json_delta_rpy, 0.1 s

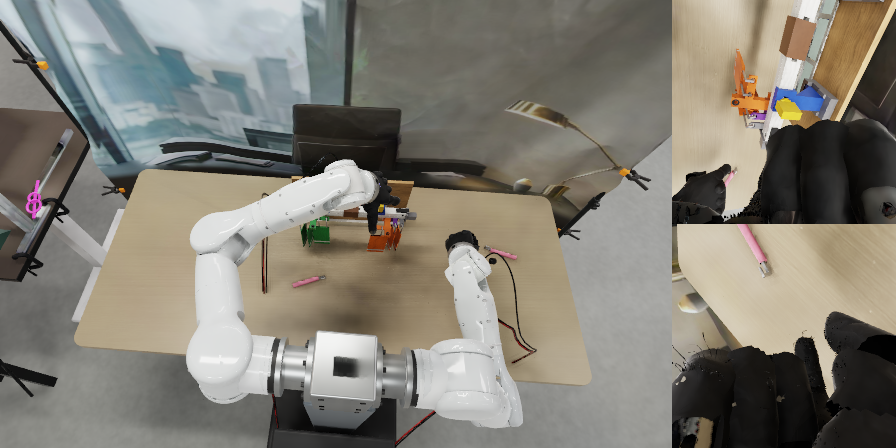R 447 -362 126, -2 -30 -95, -99 11 -1, 18, tips -19 -139 201, -15 -159 195, -21 -125 110, -6 -125 109, 8 -117 98. L 456 -54 338, -17 9 -98, 83 -53 -19, 93, tips -69 79 201, -51 214 202, -19 123 108, -9 124 94, 8 116 92. Camera -135 20 1262, 50 2 -86, 7 -100 2

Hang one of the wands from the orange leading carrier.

{"right": {"position": {"x": 6.0, "y": -23.5, "z": -2.8}, "rotation": {"roll": 1.3, "pitch": -0.3, "yaw": -0.7}, "grip": 0.27, "thumb": {"thumb_x": -1.2, "thumb_y": 1.3, "thumb_z": 0.6}, "index": {"index_x": -0.9, "index_y": -1.6, "index_z": 0.9}}, "left": {"grip": 1.00}}
